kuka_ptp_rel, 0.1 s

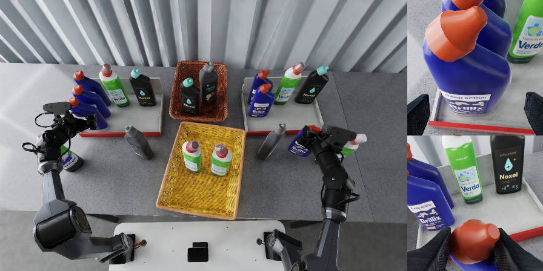R joints -26 65 -55 39 31 -33, 340 -384 238, 90 -5 -43, -16 -96 -23, 38. L joints 25 96 -77 -31 34 38, 445 438 169, 77 6 -64, 9 -100 1, 88. Camera -4 -8 926, 44 -1 -90, -2 -100 1

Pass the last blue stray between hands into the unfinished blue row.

R: PTP_REL {A1 2.74, A2 2.09, A3 -3.03, A4 -1.52, A5 -2.15, A6 1.31}
R: GRIP(0.0)
L: PTP_REL {A1 -0.98, A2 -0.83, A3 -0.94, A4 -1.57, A5 2.68, A6 -0.98}
L: GRIP(67.3)
